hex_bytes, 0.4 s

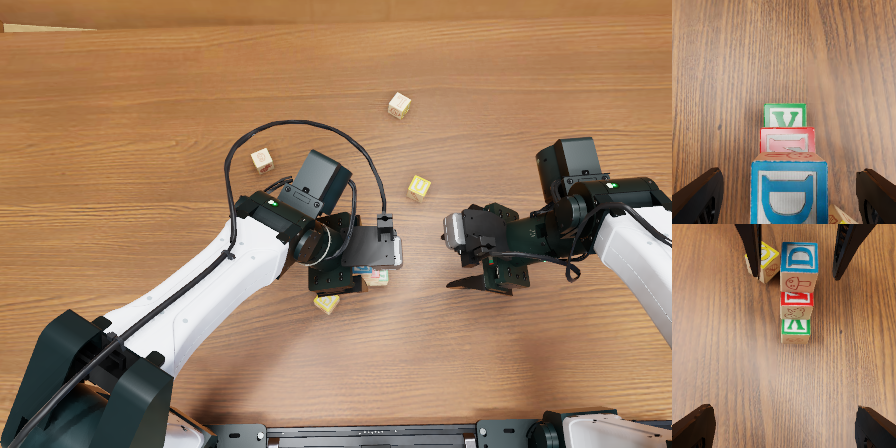R 150 659 180, -70 72 -1, -3 -1 100, 64. L 22 707 183, 50 87 0, 1 -1 -100, 63. Camera 788, -2 94 33, 100 2 0

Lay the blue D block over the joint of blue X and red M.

80080080080080080057866685950281F973801583
